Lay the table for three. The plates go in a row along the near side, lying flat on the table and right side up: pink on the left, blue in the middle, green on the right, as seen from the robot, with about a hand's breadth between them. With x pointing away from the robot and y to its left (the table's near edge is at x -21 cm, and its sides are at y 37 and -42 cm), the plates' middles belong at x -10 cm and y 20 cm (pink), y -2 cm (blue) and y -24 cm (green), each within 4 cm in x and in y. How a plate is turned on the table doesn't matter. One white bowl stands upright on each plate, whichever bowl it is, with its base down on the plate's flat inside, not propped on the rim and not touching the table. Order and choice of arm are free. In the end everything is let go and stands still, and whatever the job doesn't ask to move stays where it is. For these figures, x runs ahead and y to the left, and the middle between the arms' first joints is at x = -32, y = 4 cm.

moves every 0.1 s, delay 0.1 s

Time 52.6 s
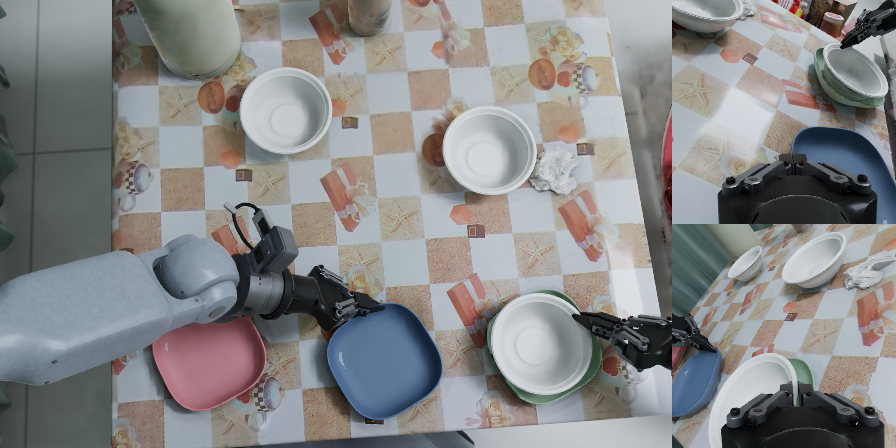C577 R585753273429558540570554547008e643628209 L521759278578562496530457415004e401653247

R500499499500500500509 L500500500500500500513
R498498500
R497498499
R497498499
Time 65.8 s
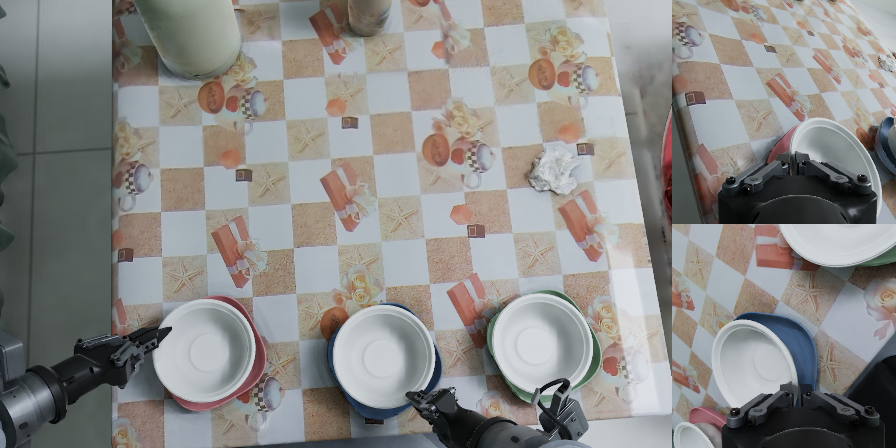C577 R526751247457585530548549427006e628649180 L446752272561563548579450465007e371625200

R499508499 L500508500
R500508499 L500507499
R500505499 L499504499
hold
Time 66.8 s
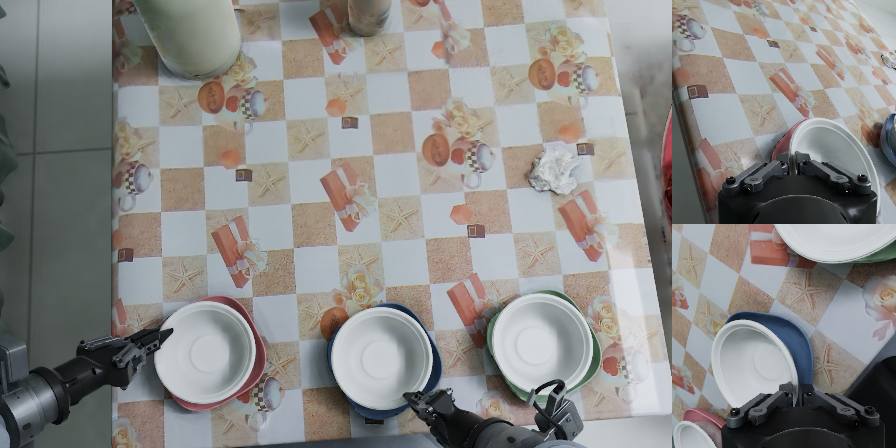C577 R526753247457585529548549427016e627650180 L446754271561563548579450465016e371627200

hold
hold
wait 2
R503491496 L496490502
R505482492 L492481504
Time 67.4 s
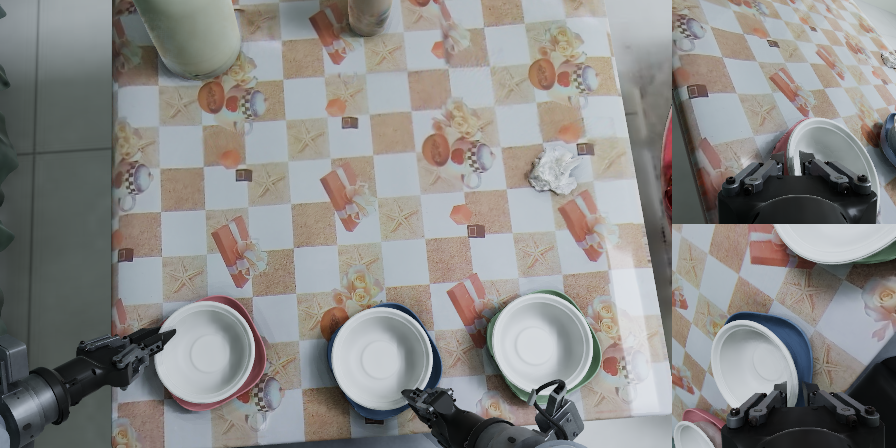C577 R526752246457585529548549427018e628648180 L445753271561563547579450465017e371624200

R505472491500500500530 L491472507500500500530
R504467492500500501530 L493467507501500500530
R503465493500500501540 L494464506501501500540
R504466493501500500540 L494465505500501500540
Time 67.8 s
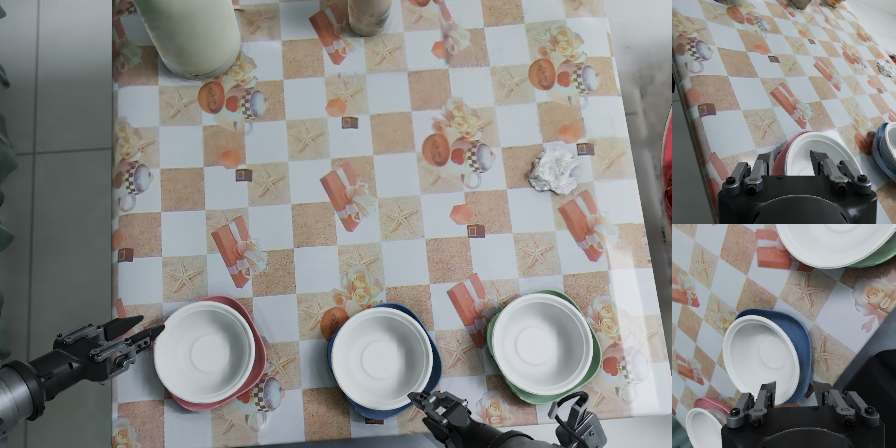C577 R529740243457585529548549427053e634639181 L441742273561564547579450465053e369615198

R504469492500500500537 L494469507501500500536
R504473492500500501521 L494472506501500499520
R505482494500500501508e508478502 L494481504500500499507
R506490492e506483501 L492489505
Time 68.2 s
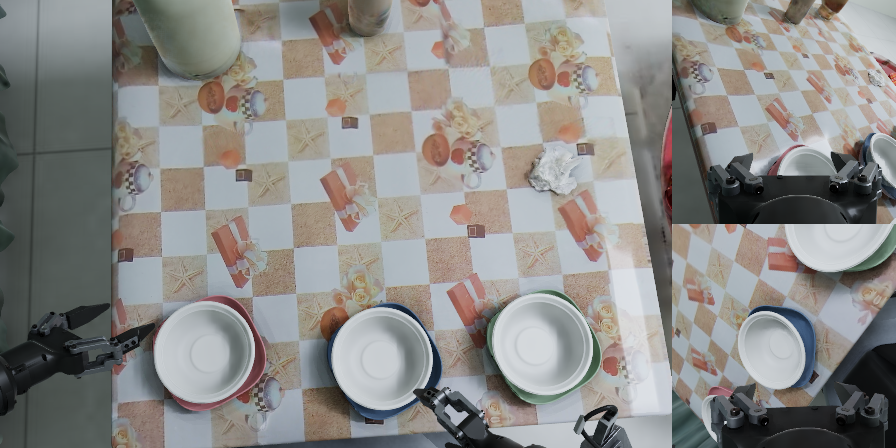C577 R531730239457585529548549427089e639629184 L437731275561563548579450465089e368606197

R504495496 L496495503
R501498499 L498497502
R500499500
hold
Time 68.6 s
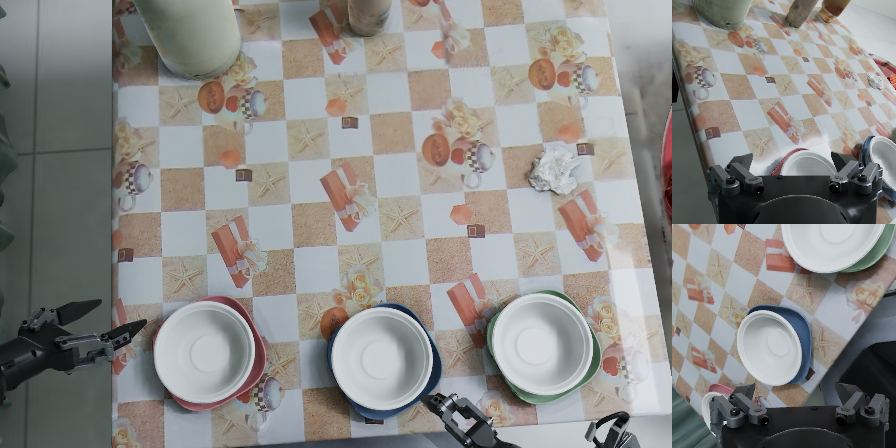C577 R532729238456585529548549427089e640626184 L437730275561563547579450464089e368604196

hold
hold
hold
hold
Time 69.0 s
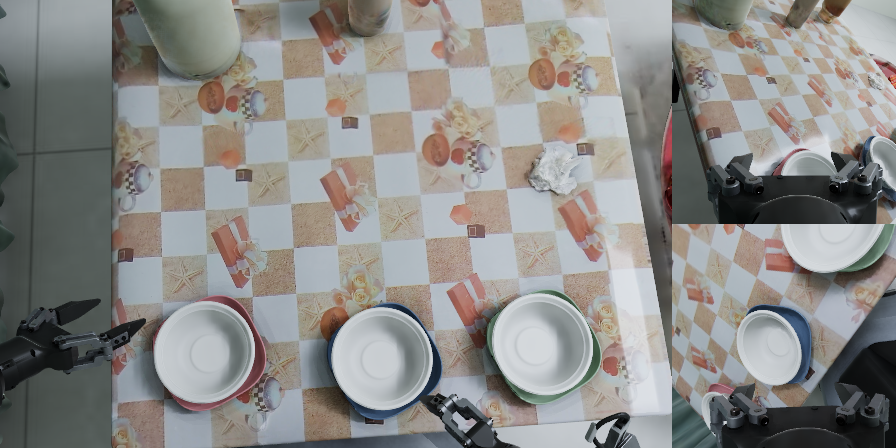C577 R532729238456585529548549427089e640626184 L436730275561563548579450464089e368604196

hold
hold
hold
hold
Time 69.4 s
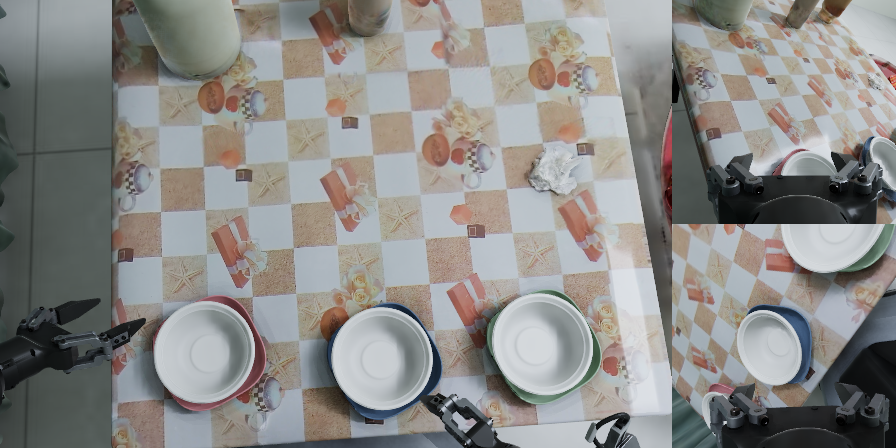C577 R532729238456585529548549427089e640626184 L437730275561563548579450464089e368604196

hold
hold
hold
hold
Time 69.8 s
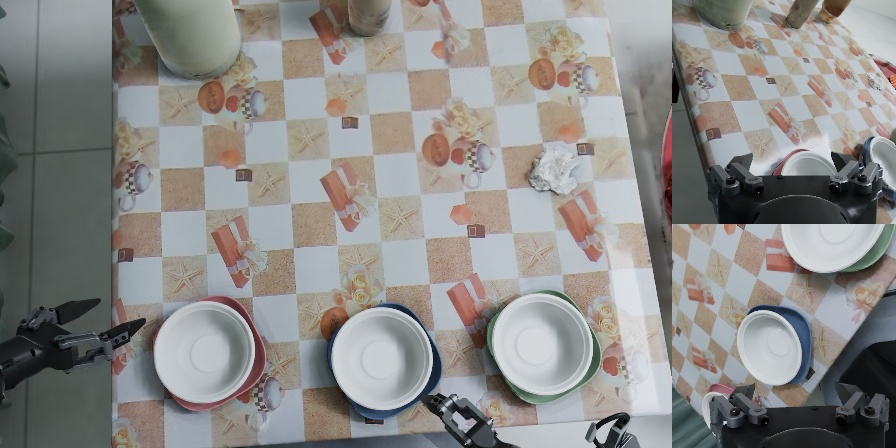C577 R532729238456585529548549427089e640626184 L437730275561563548579450464089e368604196

done
